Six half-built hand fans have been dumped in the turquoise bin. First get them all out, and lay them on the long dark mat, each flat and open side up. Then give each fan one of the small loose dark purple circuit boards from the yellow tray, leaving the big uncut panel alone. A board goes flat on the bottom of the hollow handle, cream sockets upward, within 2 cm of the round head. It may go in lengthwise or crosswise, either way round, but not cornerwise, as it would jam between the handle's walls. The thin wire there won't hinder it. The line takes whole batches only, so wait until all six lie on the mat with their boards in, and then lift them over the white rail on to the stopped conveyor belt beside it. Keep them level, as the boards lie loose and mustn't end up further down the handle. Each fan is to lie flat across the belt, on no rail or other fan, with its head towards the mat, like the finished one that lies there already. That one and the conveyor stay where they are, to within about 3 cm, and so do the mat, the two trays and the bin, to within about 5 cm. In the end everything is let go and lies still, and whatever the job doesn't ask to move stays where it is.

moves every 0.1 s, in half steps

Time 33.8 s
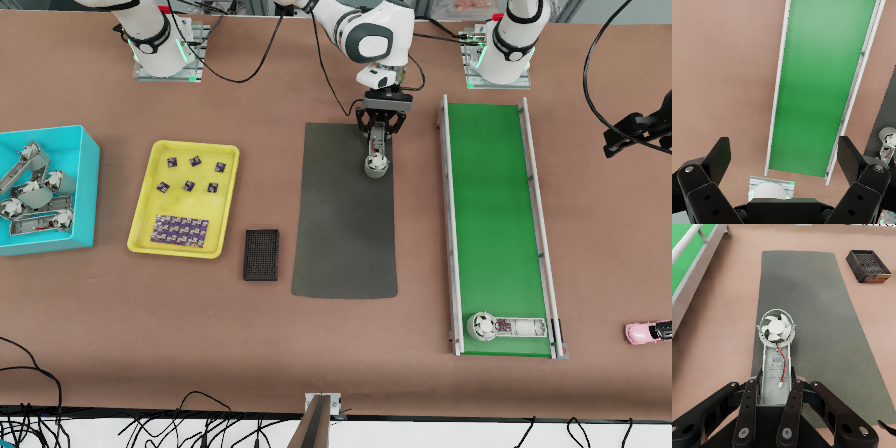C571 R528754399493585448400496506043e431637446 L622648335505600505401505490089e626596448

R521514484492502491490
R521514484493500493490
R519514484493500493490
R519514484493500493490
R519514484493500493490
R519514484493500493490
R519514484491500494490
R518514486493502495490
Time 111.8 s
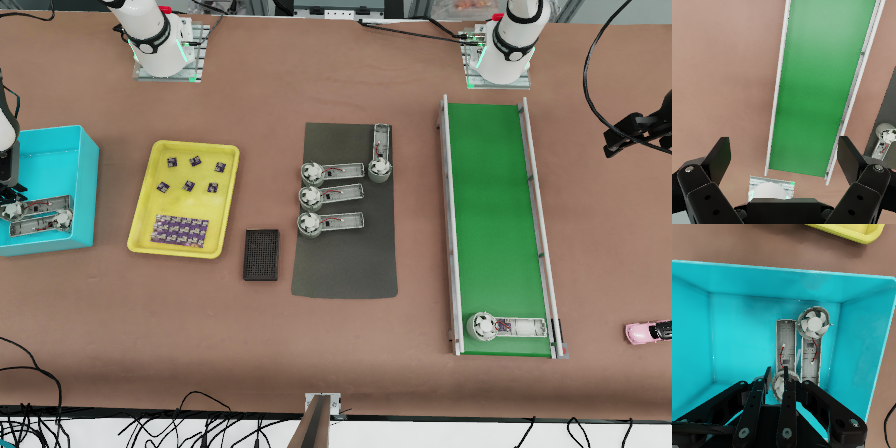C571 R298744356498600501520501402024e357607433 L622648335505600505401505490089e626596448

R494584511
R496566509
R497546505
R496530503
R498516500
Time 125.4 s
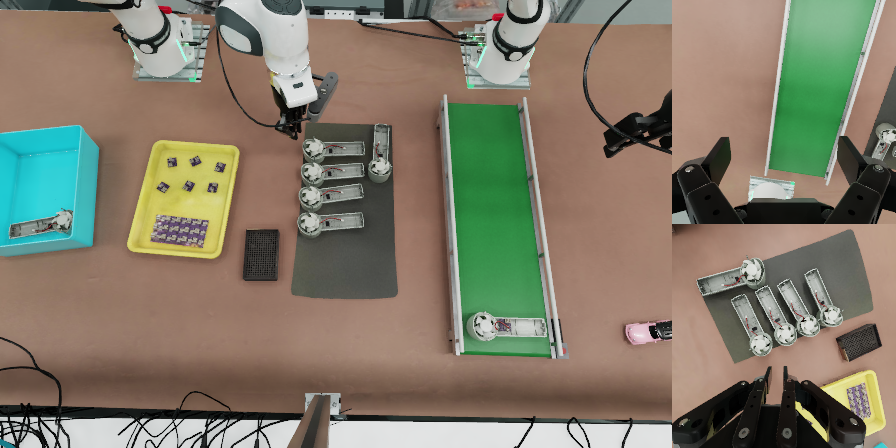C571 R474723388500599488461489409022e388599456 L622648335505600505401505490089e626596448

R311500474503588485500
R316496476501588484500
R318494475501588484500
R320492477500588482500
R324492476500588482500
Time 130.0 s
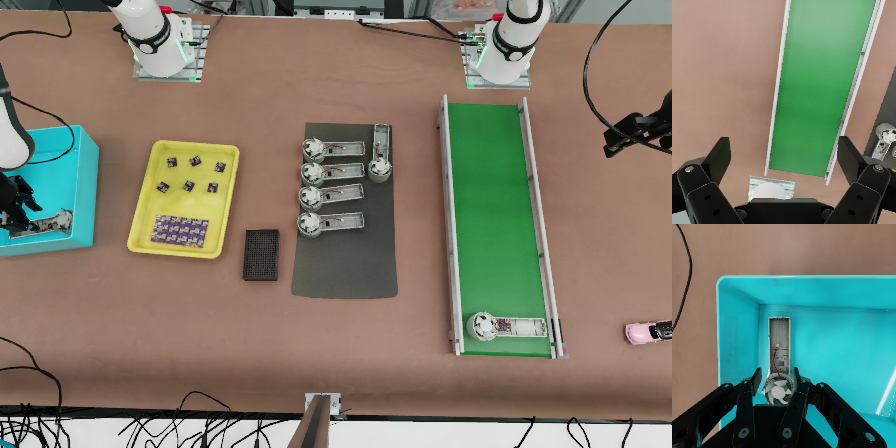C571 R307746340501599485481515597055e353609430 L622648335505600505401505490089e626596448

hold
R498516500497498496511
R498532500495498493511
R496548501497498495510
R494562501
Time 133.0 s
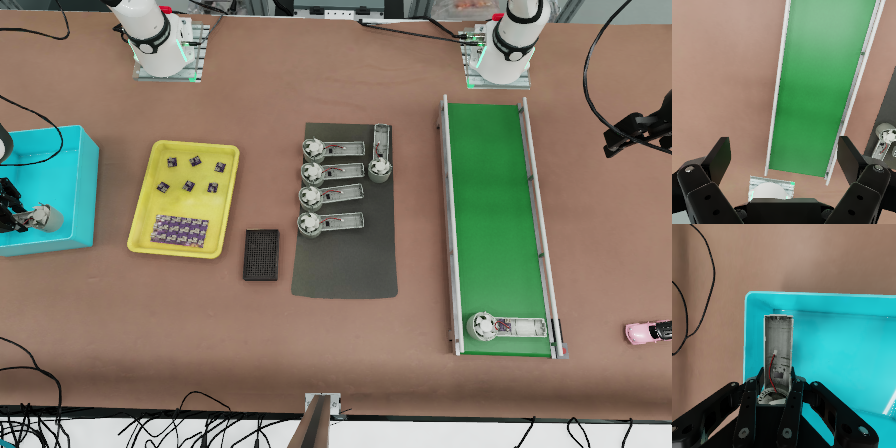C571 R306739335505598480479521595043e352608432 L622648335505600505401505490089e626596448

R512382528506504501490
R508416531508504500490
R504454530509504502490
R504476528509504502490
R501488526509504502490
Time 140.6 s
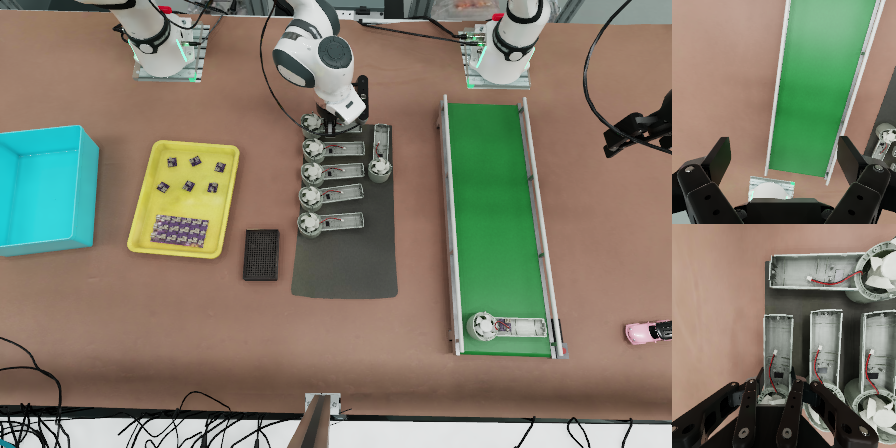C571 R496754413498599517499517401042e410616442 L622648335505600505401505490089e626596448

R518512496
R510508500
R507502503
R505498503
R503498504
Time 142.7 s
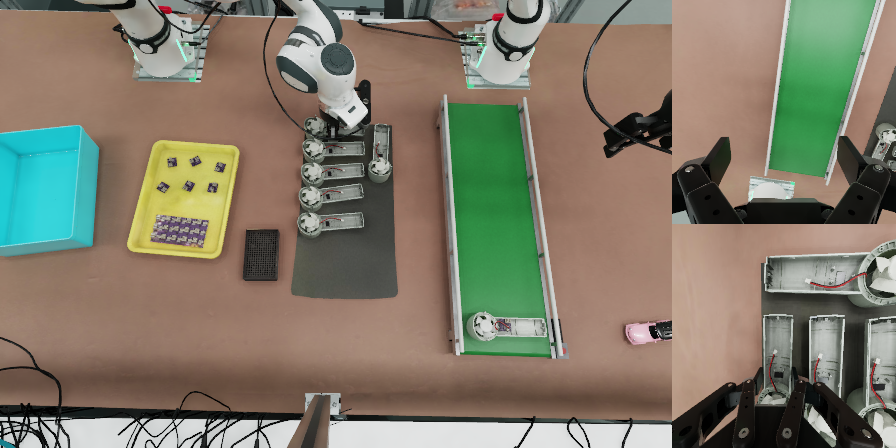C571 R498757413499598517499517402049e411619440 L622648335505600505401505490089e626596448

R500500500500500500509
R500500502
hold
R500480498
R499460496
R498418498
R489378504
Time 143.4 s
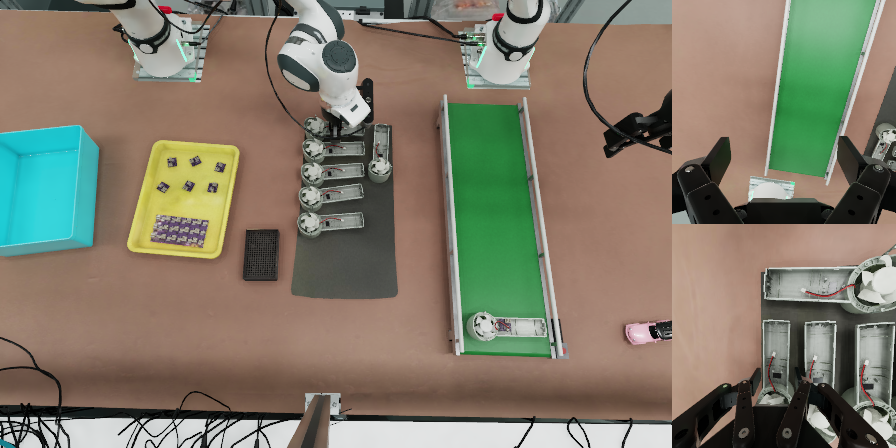C571 R500753412500599516499516401057e410617441 L622648335505600505401505490089e626596448

R443374491498504502500
R397382476496510503500
R349428459495516503500
R315468451495518503500
R298498450495518503488
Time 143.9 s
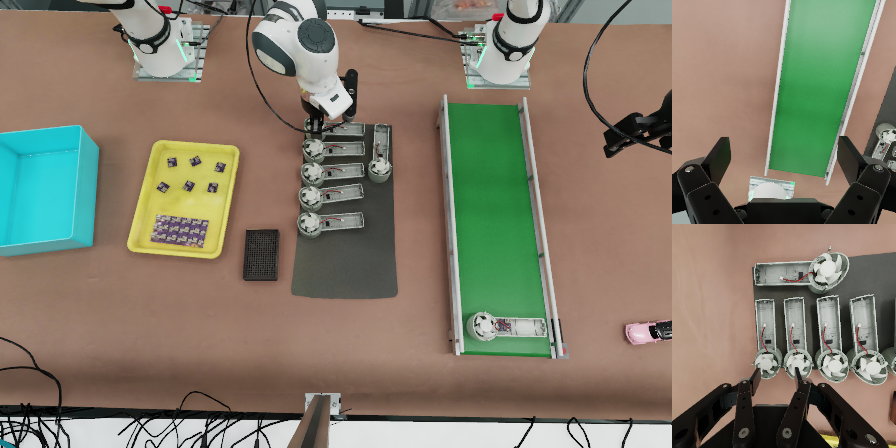C571 R488738404499599512494512401057e400608446 L622648335505600505401505490089e626596448

R300510448492518500488
R304512449490518500489
R309508450489518498500
R311506452487516498500
R311504450487514498500
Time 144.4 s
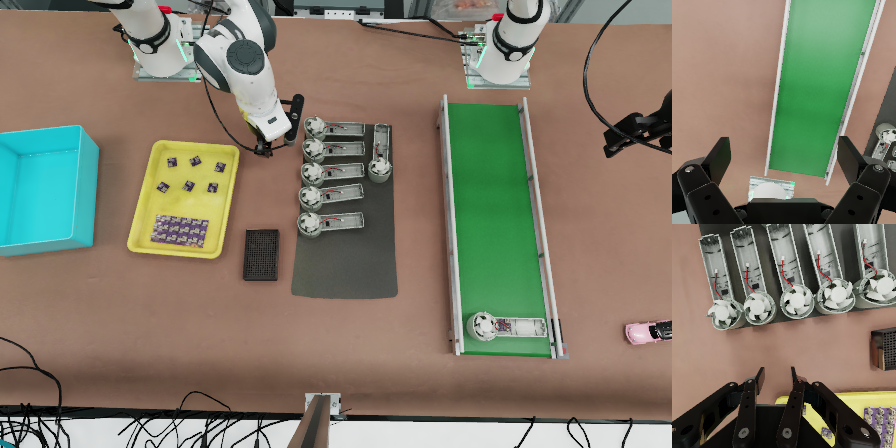C571 R453742389500600505481505402045e387601450 L622648335505600505401505490089e626596448

R313510464490512500500
R316514477490508500500
R338518497494504499500
R358518512
R392512521
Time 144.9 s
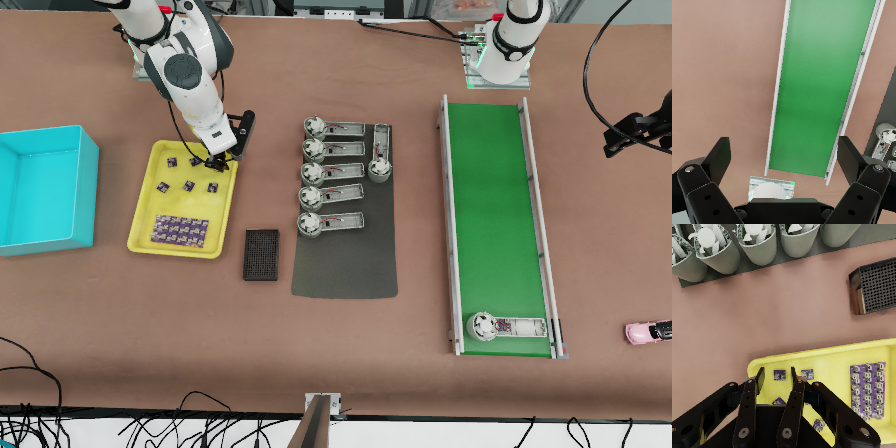C571 R425747382500600502475502403045e379598452 L622648335505600505401505490089e626596448

R419506522
R447498521
R465492519
R475490517
R479490516
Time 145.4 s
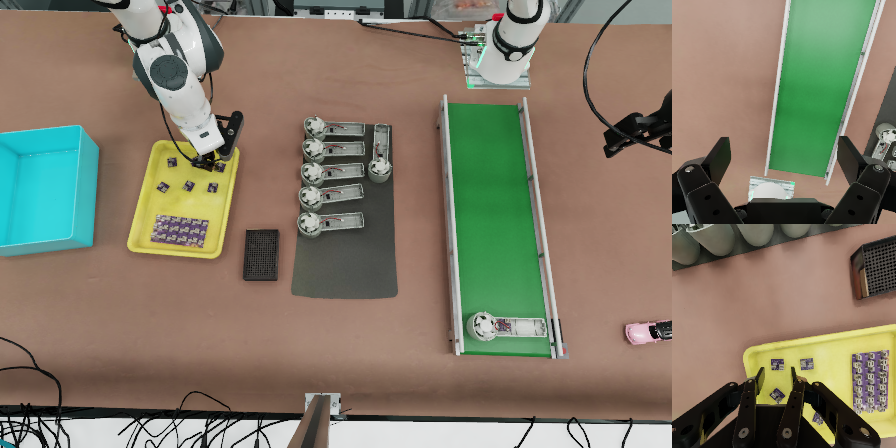C571 R419748383500600501475501403045e377598453 L622648335505600505401505490089e626596448

R479490516
R477490517
R477490517
R477490517
R479490516
R479490516
R478492514
R482492510
R484494509
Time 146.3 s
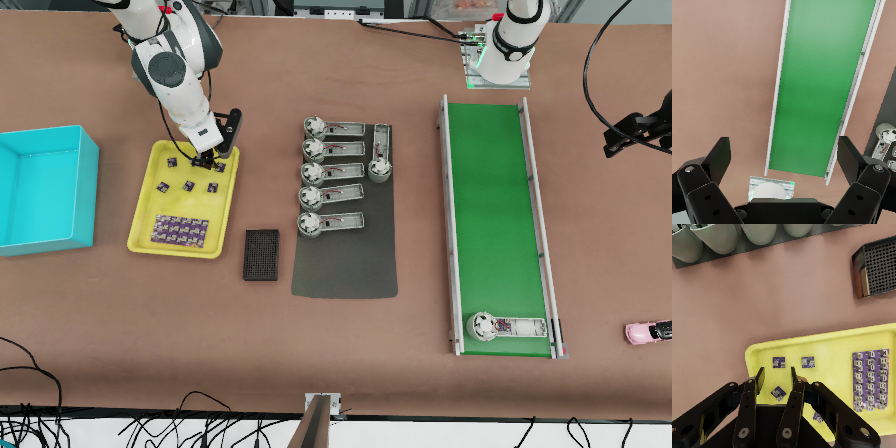C571 R419747384500600501476501403045e377597454 L622648335505600505401505490089e626596448

R483494507
R483496507
R483496507
R483496507
R483496507
R483496507
R485494507
R491494506
R497496505
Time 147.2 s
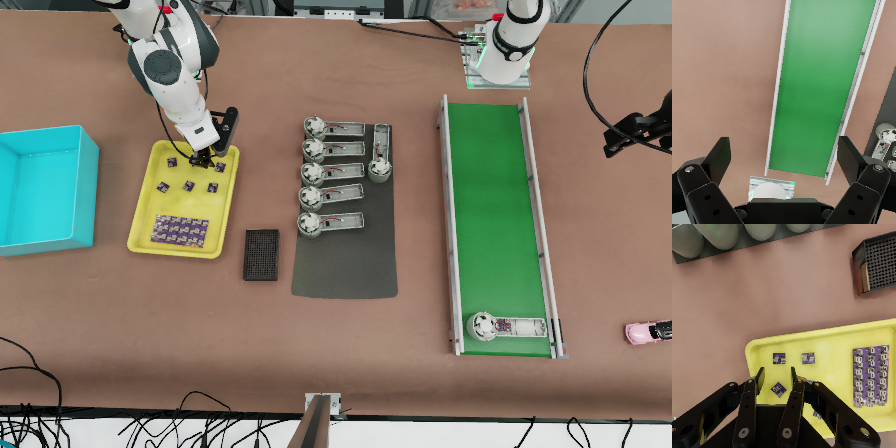C571 R417747384500600501476501403045e376597456 L622648335505600505401505490089e626596448

hold
hold
hold
hold
R504520499
R506542499500498500500
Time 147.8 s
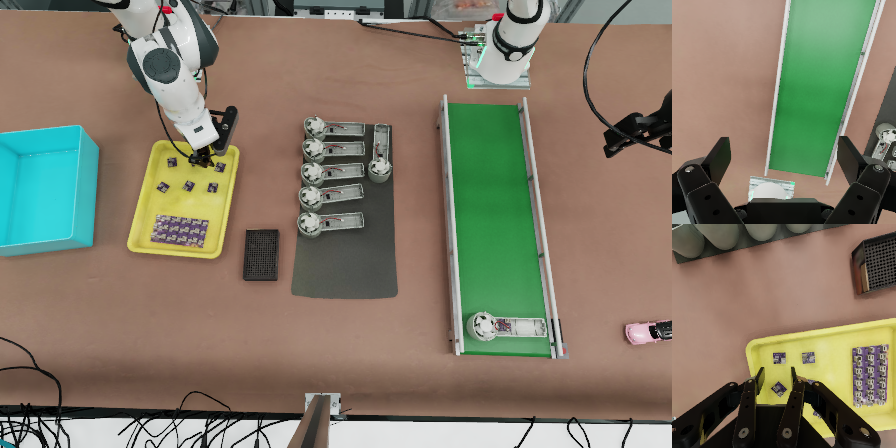C571 R416747385500600501476501403045e375596456 L622648335505600505401505490089e626596448

R506562499
R508578498500496502500
R507576496
R507566495
R507554493
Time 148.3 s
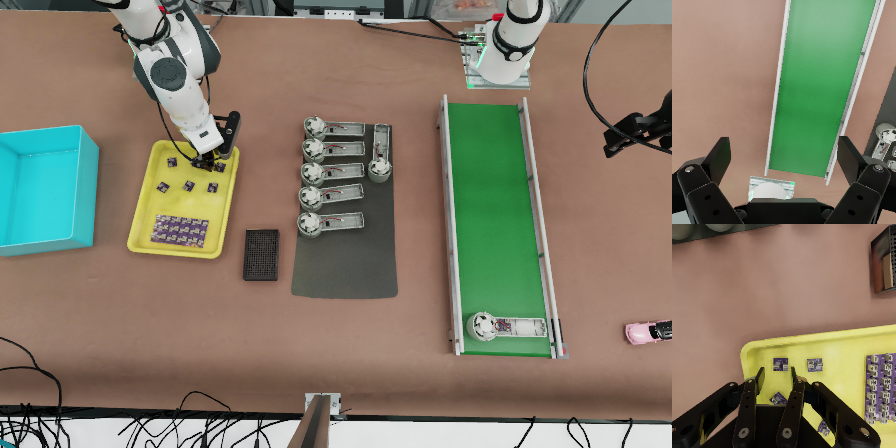C571 R416756386501600500480500402045e379599449 L622648335505600505401505490089e626596448

R506542491
R508530488
R510522488
R510518488
R510516488
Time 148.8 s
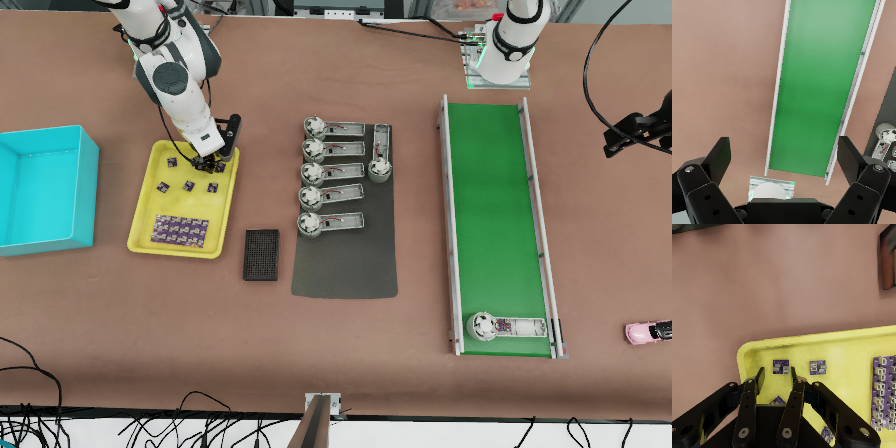C571 R416758386501600500480500402045e380600447 L622648335505600505401505490089e626596448

R510516488
R509514492
R505510495
R504506499
hold
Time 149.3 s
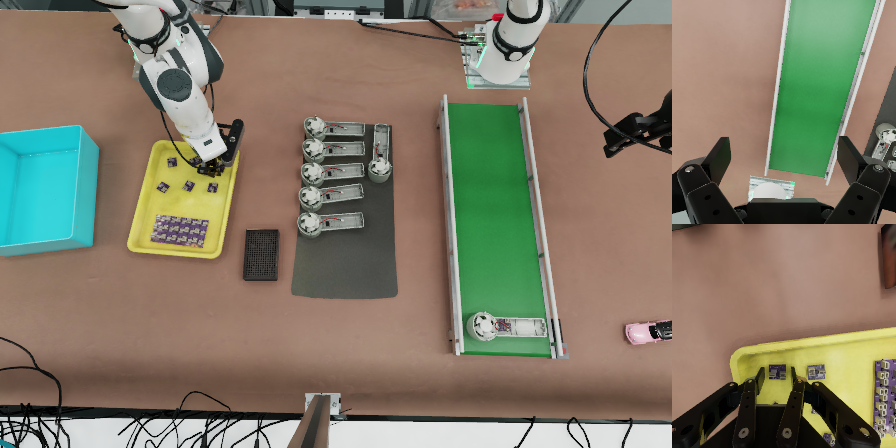C571 R417761384500600500478500402045e381602444 L622648335505600505401505490089e626596448

hold
hold
hold
hold
hold
R500498500500500500460
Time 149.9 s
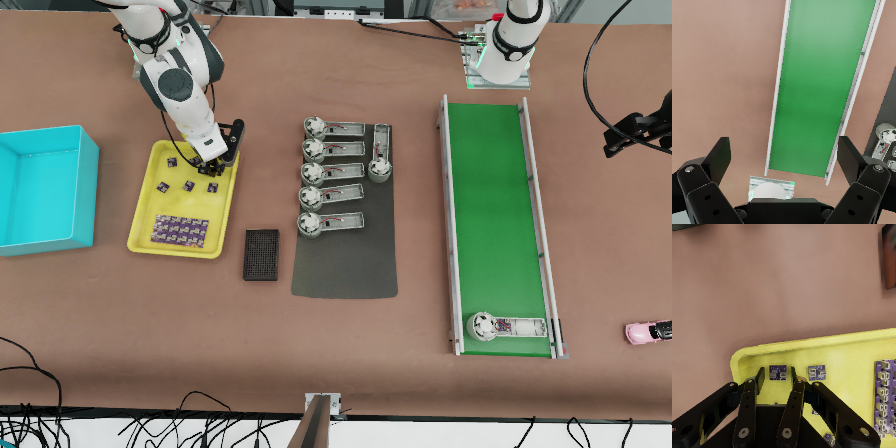C571 R417761385500600500478500402045e381602444 L622648335505600505401505490089e626596448

R500498500500500500460
R500498500500500500460
R498498500500500500472
R498498500500500500472
R498498500500500500472
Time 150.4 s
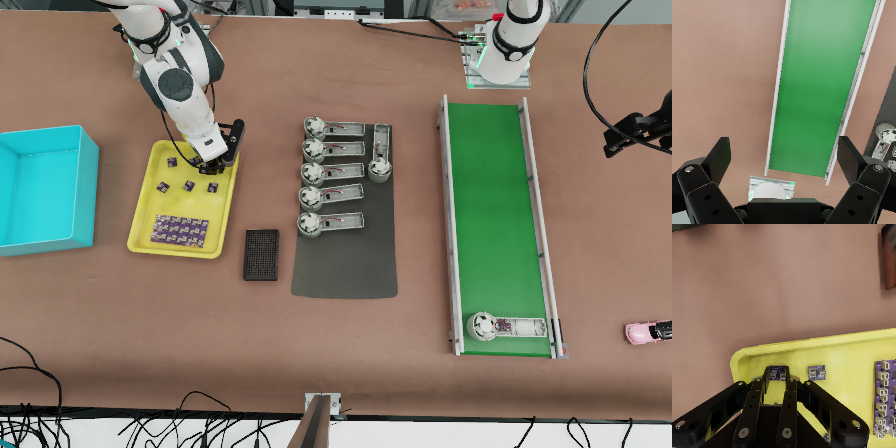C571 R417761384500600500478500402028e381602444 L622648335505600505401505490089e626596448

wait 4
R500476500
R500454500
R515412503
R530372508498498500490
R583378518494496501490
R632398529490494500490
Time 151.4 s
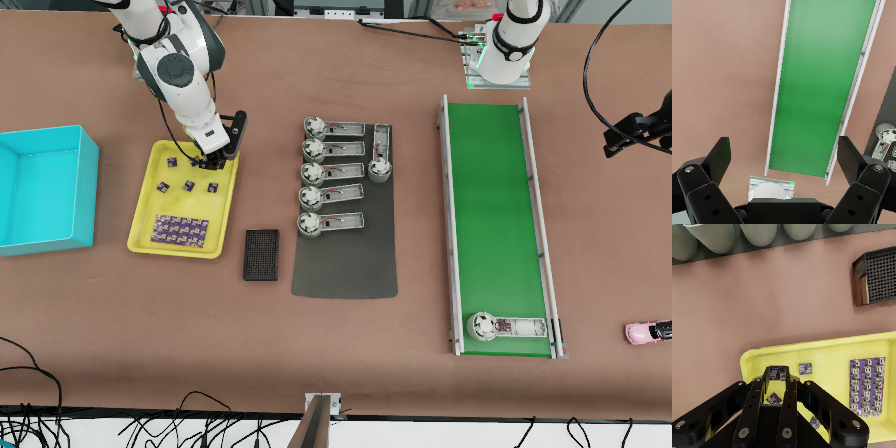C571 R424747382499600497479497402028e379598452 L622648335505600505401505490089e626596448

R669436538486494501490
R681468537486492503490
R681488529487492505490
R679496519487492505490
R682502511489492504490
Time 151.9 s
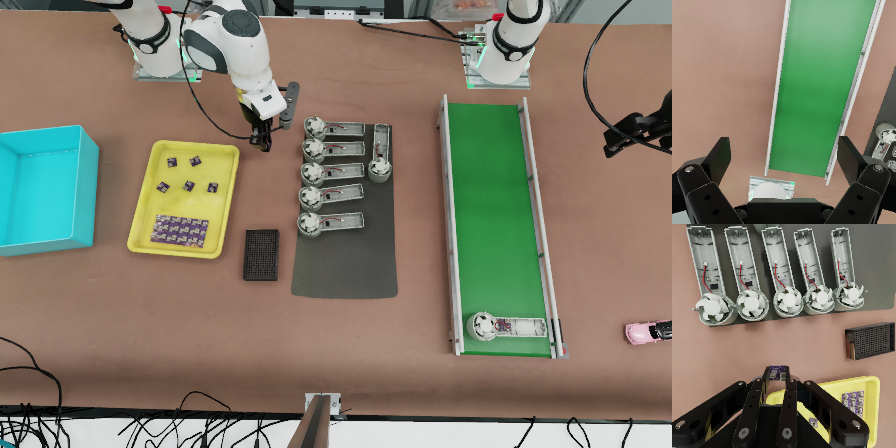C571 R457738389500599484485484402028e385599456 L622648335505600505401505490089e626596448

R683504508489492506490
R685504508487494507490
R689502507487494507490
R691502507487494507490
R691502507489494506490
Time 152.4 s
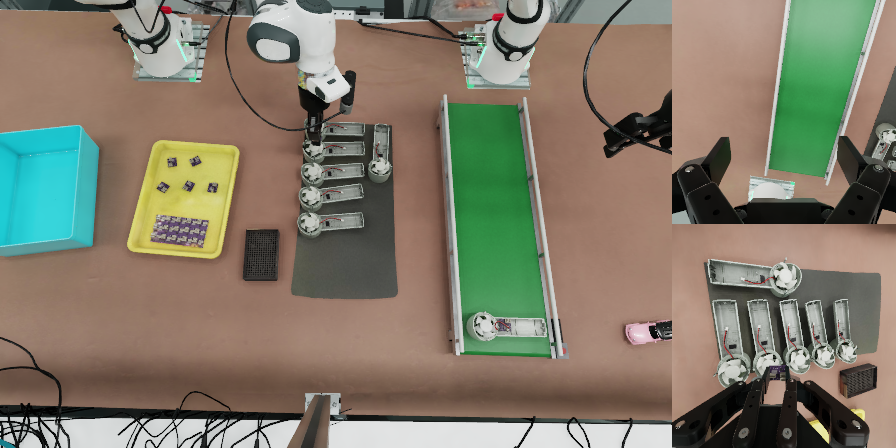C571 R487737392499597475490475404028e399606450 L622648335505600505401505490089e626596448

R693506506491496506490
R693510506495498505490
R684514504
R674518502
R634536498
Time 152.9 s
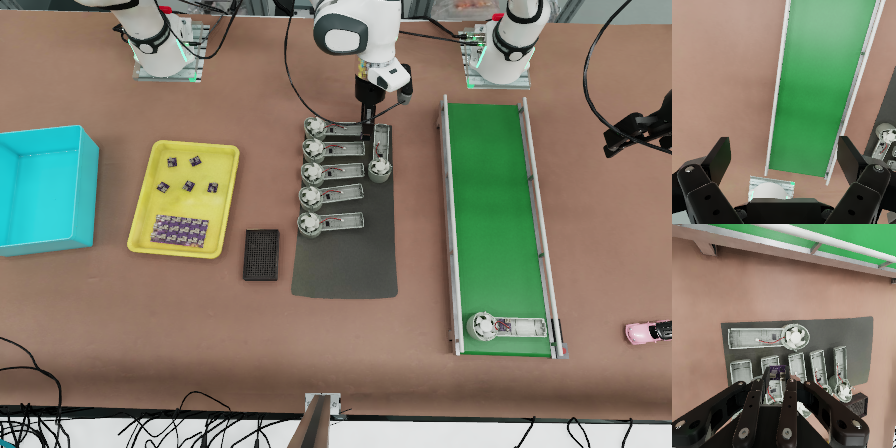C571 R520736395499595470493469405028e418620447 L622648335505600505401505490089e626596448

R597552495
R556558493505504503490
R527552491
R512530489
R507510493
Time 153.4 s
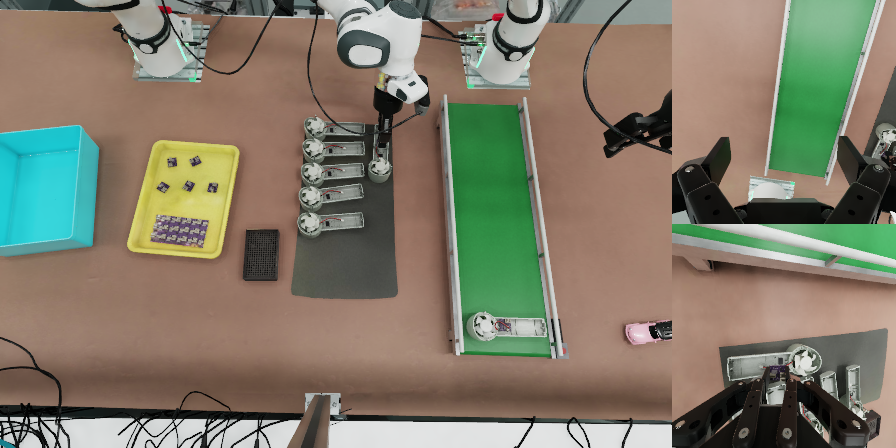C571 R532747395498596471493471405028e428634445 L622648335505600505401505490089e626596448

R503498493
R501492496
R499494496
R498496498
R498496498
R498496498
R498496498
R498496498
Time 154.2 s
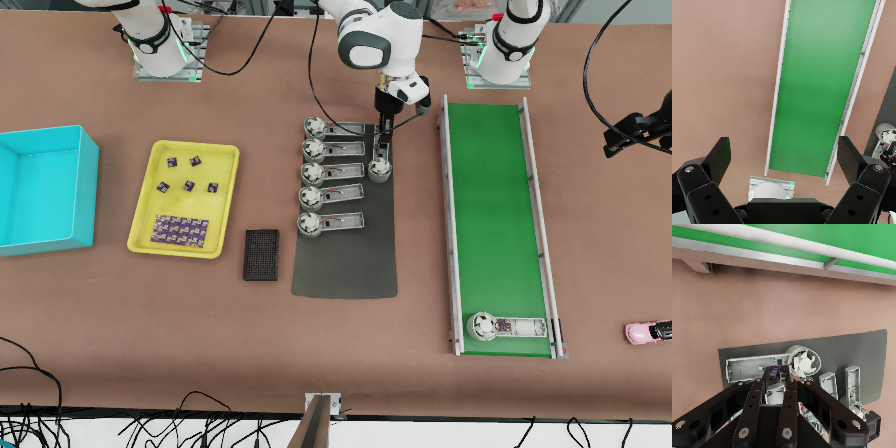C571 R532746395498596470493470405028e428634445 L622648335505600505401505490089e626596448

R498496498
hold
hold
R503502504
R503504504
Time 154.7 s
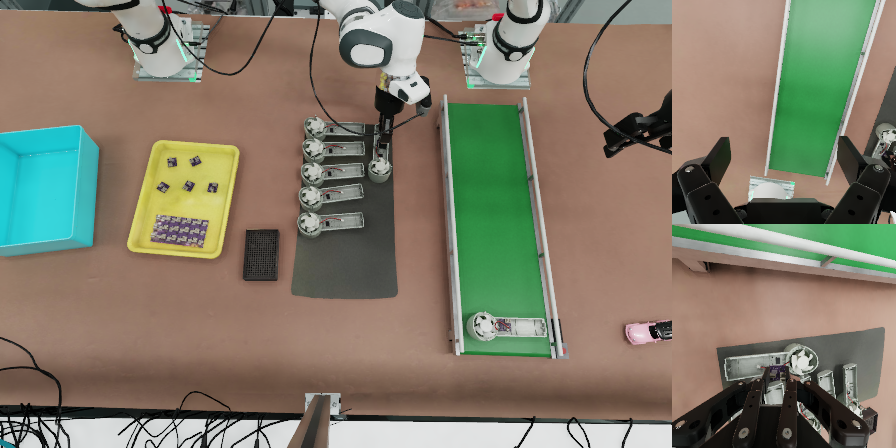C571 R532745394496595470492470405028e428634445 L622648335505600505401505490089e626596448

R503504504
R500504502
hold
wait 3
R498504498
R498512498
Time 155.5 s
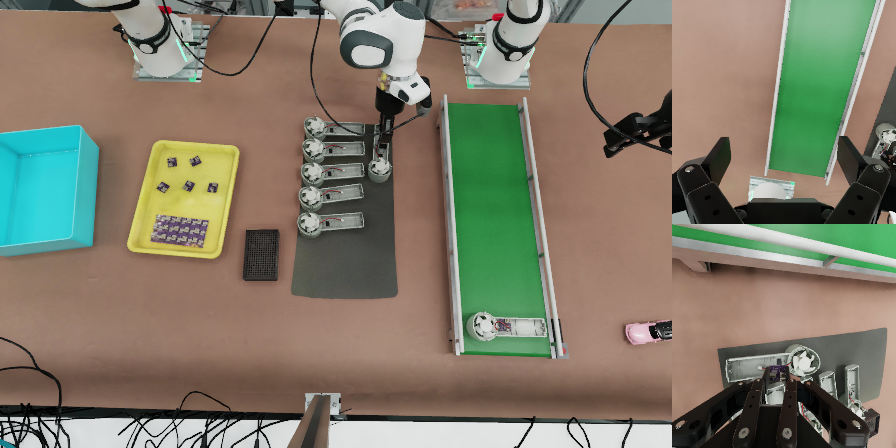C571 R532746395496596471492471405028e429635445 L622648335505600505401505490089e626596448

R498518498
R500522500
R502524500
R504524499
R505522497
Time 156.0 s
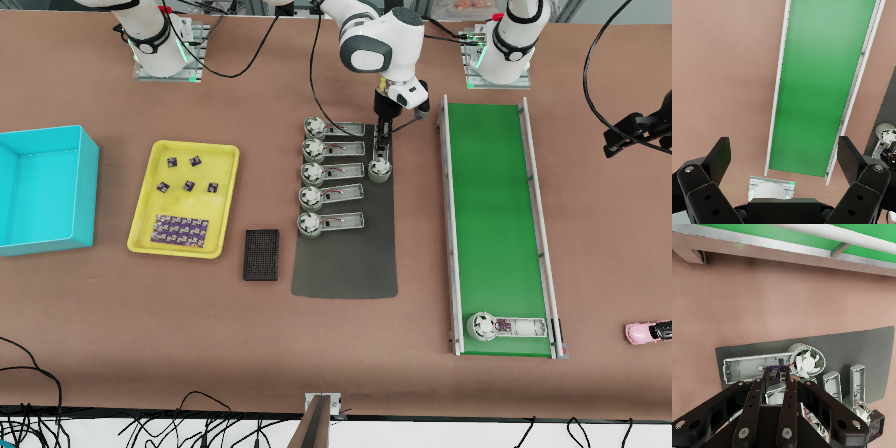C571 R531750395495596472492471404028e429637444 L622648335505600505401505490089e626596448

R507520495
R508518490
R508516488
R507516486
R507516486497498495490
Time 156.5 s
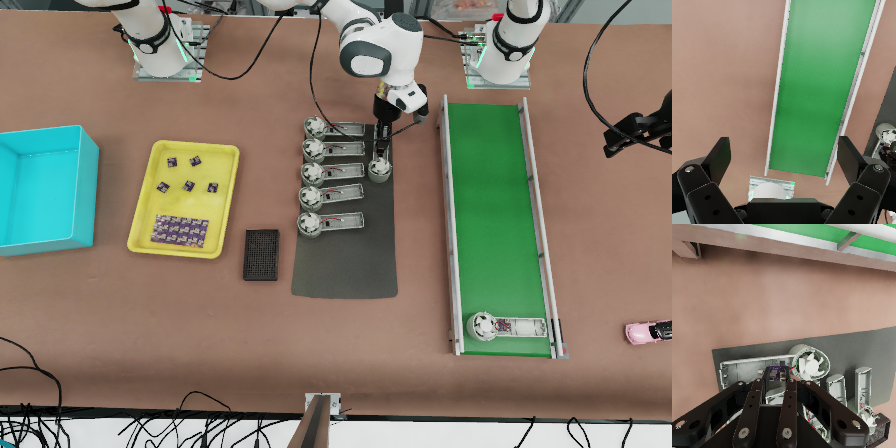C571 R531753395495596472492472404028e430638444 L622648335505600505401505490089e626596448

R508512488497498495490
R508506490
R506502491
R506500491
R506500491
R504500491
R504500491
R504500491
R504500491
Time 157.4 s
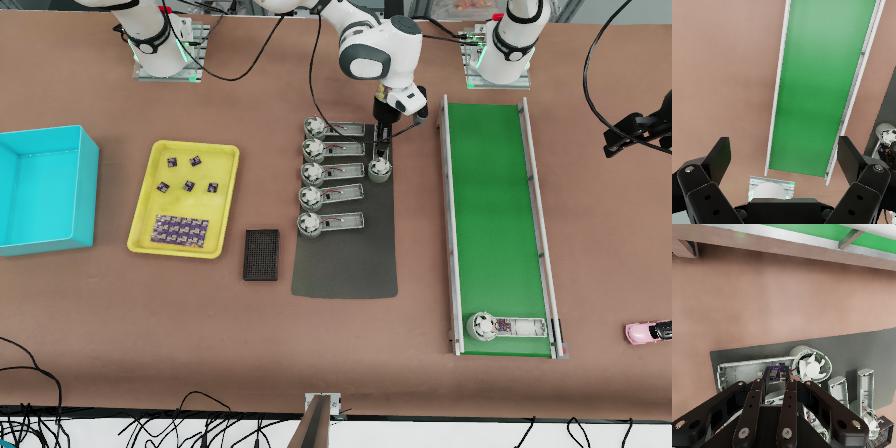C571 R532754394496596473492472404028e430639443 L622648335505600505401505490089e626596448

R504500491
R503502493
R499502496
R498504498
R496502501
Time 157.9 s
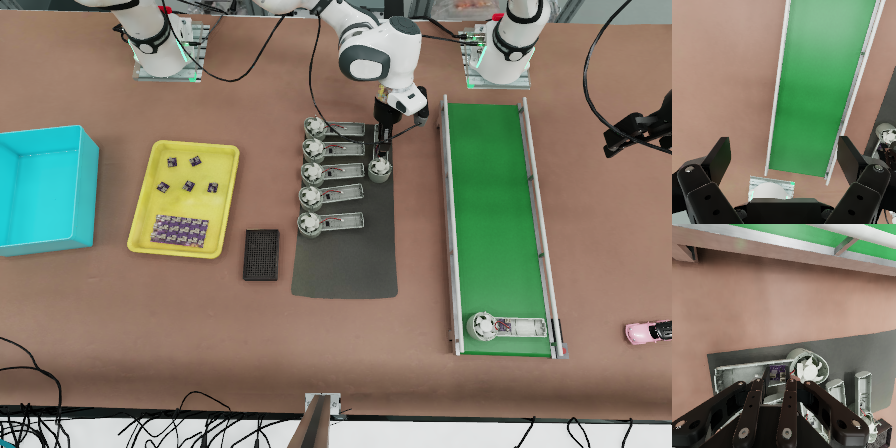C571 R533754393497596472492472404028e430639443 L622648335505600505401505490089e626596448

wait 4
R496502501
R496502501
R496500503
R496500503
R496500503
R496500503500500500514
R496500503
R496500503
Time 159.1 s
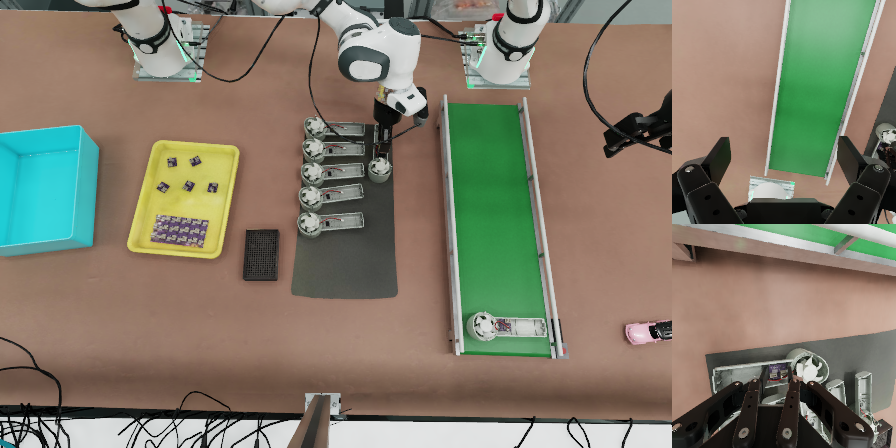C571 R532754393498596471492471405038e430639443 L622648335505600505401505490089e626596448

R496498503500500502496
R496498503500500502490
R496498503500500502490
R496498503
R496498503
R496498503
R496498503
R496498503
R496498503
R498498502
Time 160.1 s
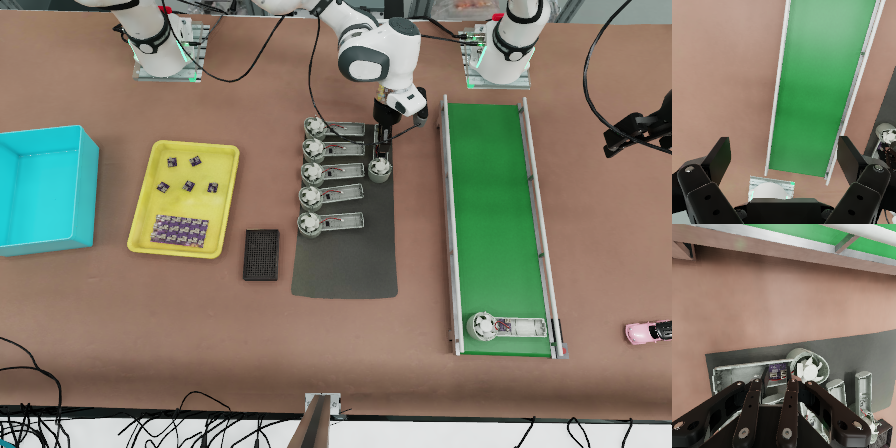C571 R532754393497596471492471405031e430639443 L622648335505600505401505490089e626596448

R498484502
R500472502
R500440500
R500412500
R466396494503514495500
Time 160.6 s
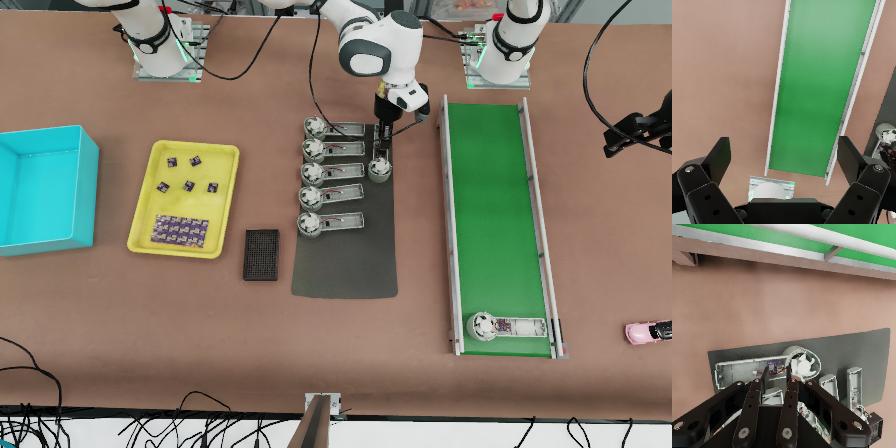C571 R532748392497595470492470405031e428636444 L622648335505600505401505490089e626596448

R433392491506528491500
R381428485513548485500
R338462475516564480500
R313492470518572478500
R306506469518576476500
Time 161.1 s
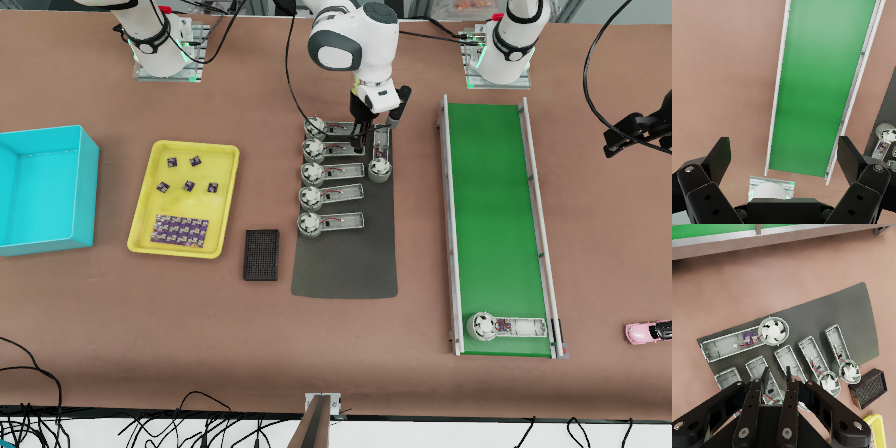C571 R516737386496597475464475410031e417622444 L622648335505600505401505490089e626596448

R307508475516578478500
R314504480516578478500
R321500483514580479515
R325498482514580479515
R327498479515580481514
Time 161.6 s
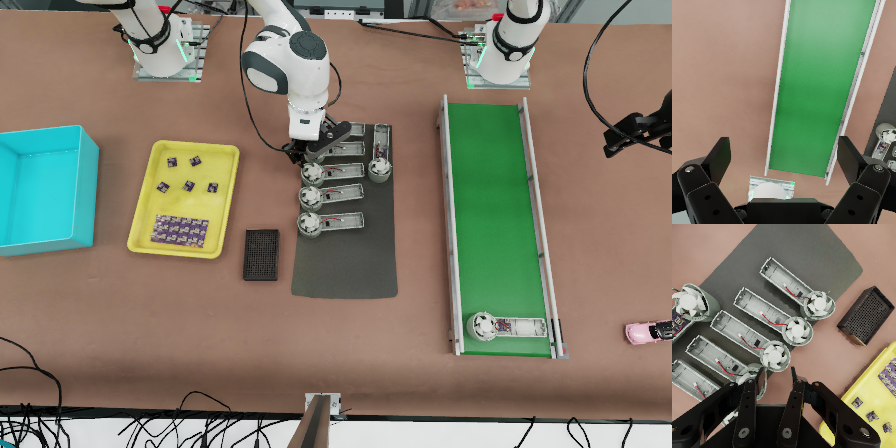C571 R481740378496599485423487437045e401610444 L622648335505600505401505490089e626596448

R330498477513580483500
R332498474513580483500
R336498474511580485500
R338500473511578485500
R340500473510576488500
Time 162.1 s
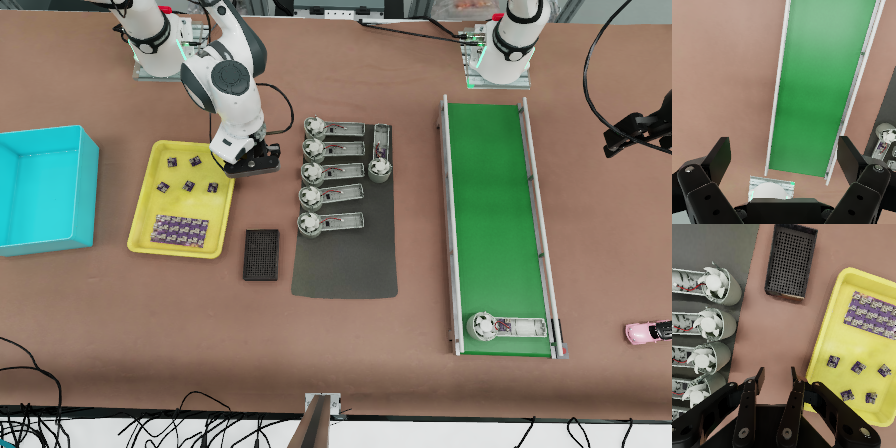C571 R444743371497600497401496486046e388603445 L622648335505600505401505490089e626596448

R347506479506562491500
R353512487504548491500
R377514498502532491500
R397516506500518492500
R430510508498506492500
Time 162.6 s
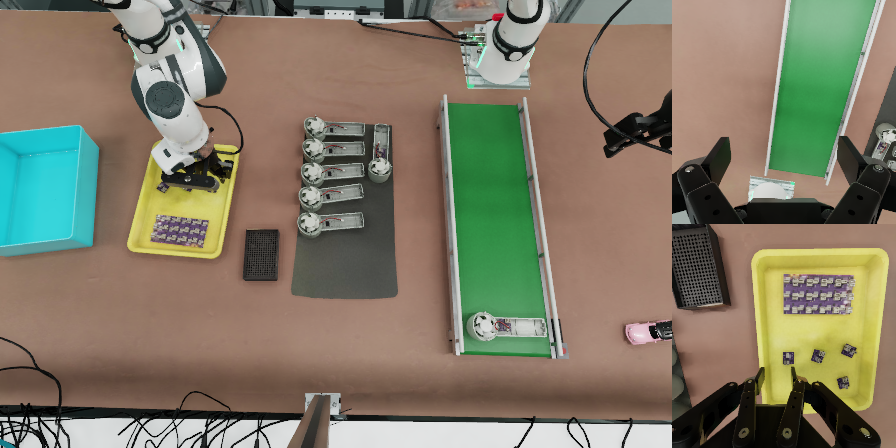C571 R417747368497600502401497513046e381601446 L622648335505600505401505490089e626596448

R452504505496500493500
R478498502496498493500
R494492501496498493500
R502490500496498493500
R505488497496498493500
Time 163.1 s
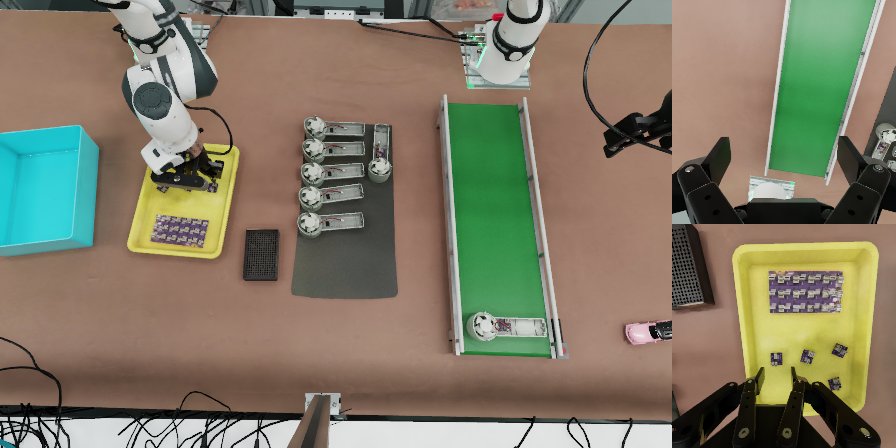C571 R412748369497600502401497513046e379601446 L622648335505600505401505490089e626596448

R505488497496498493500
R505490497496498493500
R505490497496498493500
R505490497496498493500
R505490497496498493500
R505490497496498493500
R502490500497498495500
R500492500
R500496502
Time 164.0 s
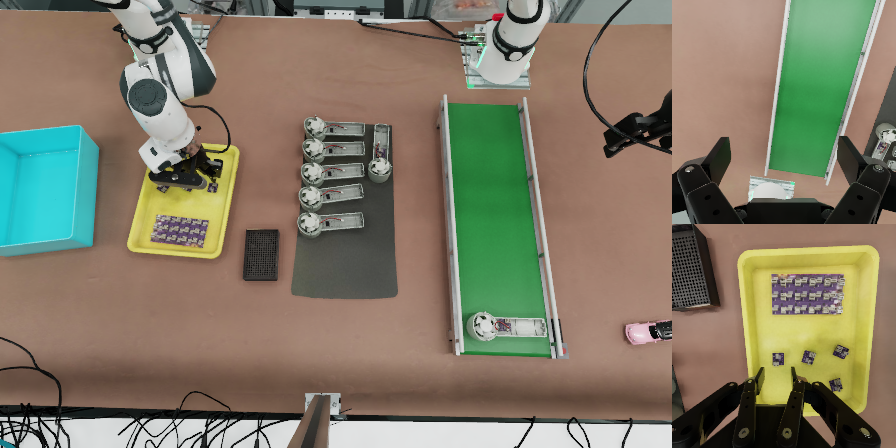C571 R412747369500600500401500513046e378600447 L622648335505600505401505490089e626596448

hold
hold
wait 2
R502522498
R502542498500496500500
R502562498
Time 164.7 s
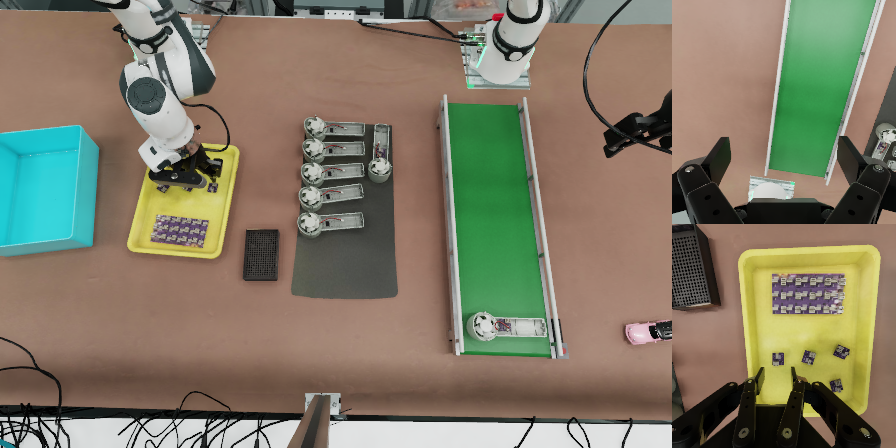C571 R412747369501600499401501512046e378600447 L622648335505600505401505490089e626596448

R501578496502494502500
R503574493
R504564491
R506552489
R507540486
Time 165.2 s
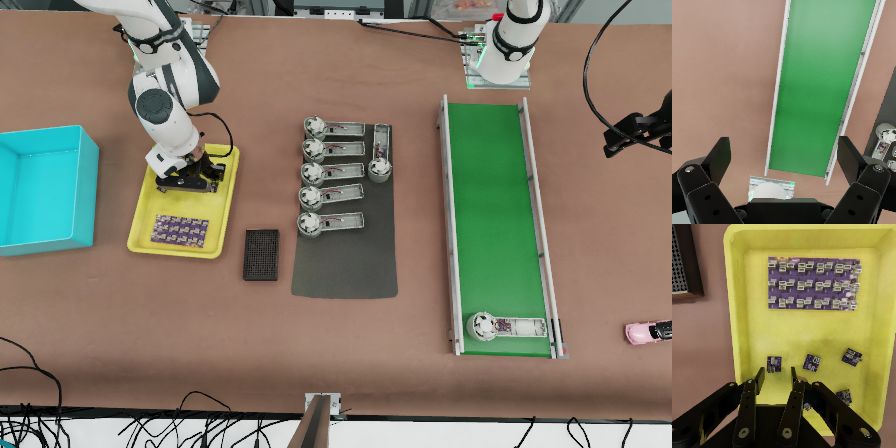C571 R411757370500600500400500510046e381603441 L622648335505600505401505490089e626596448

R509528484
R509522484
R509518484
R509516484
R509516484
R509516484
R507516486
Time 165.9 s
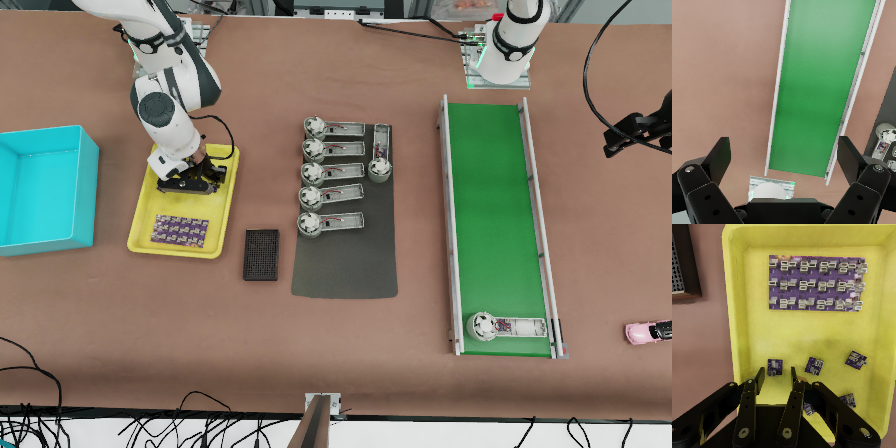C571 R412759369500600500400500510046e382604439 L622648335505600505401505490089e626596448

R506514489
R503510495
R502504498
hold
hold
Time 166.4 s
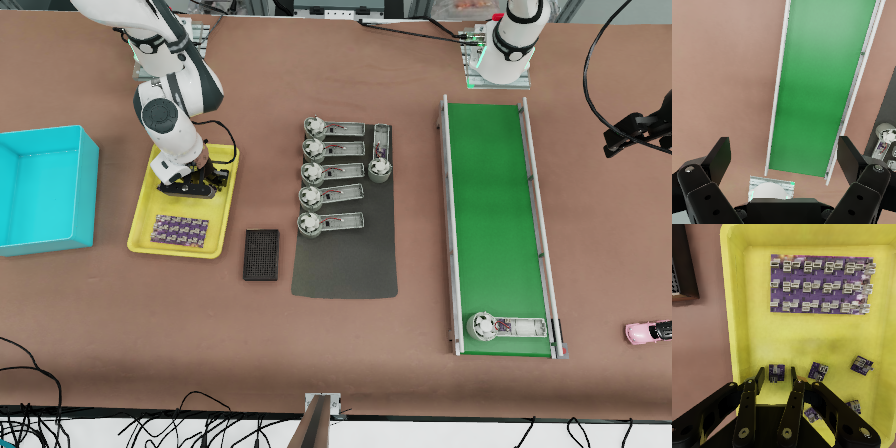C571 R412761368500600500400500510046e383606437 L622648335505600505401505490089e626596448

hold
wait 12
R498498502500500500460
R498498502500500500460
R498498502500500500460
R498498502500500500474
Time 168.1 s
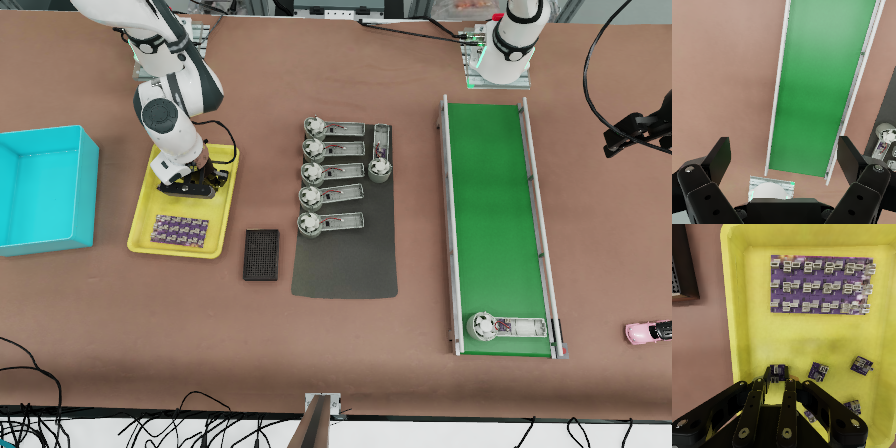C571 R412761368500600500400500510025e383606437 L622648335505600505401505490088e626596448

R498498502500500500475
R498498502500500500475
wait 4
R498474502
R498452502
R516410497
